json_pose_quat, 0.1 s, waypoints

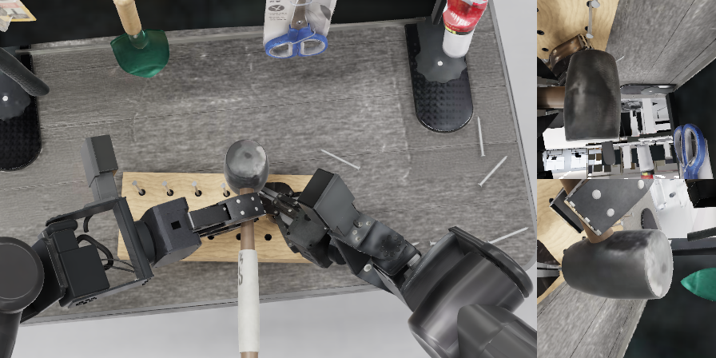R 467 -23 46, 59 65 -47, 74 -67 0, 2. L 434 3 115, 27 -91 -32, -1 -33 94, 21. Camera 162 7 1112, 29 -3 -96, -11 -99 0
{"right": {"position": [0.467, -0.023, 0.046], "rotation": [0.207, -0.785, -0.347, -0.469], "gripper": 0.002}, "left": {"position": [0.434, 0.003, 0.115], "rotation": [0.573, 0.809, 0.072, 0.114], "gripper": 0.021}}

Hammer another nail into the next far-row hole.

{"right": {"position": [0.466, -0.022, 0.047], "rotation": [0.210, -0.785, -0.345, -0.469], "gripper": 0.000}, "left": {"position": [0.428, 0.006, 0.103], "rotation": [0.563, 0.816, 0.074, 0.108], "gripper": 0.000}}
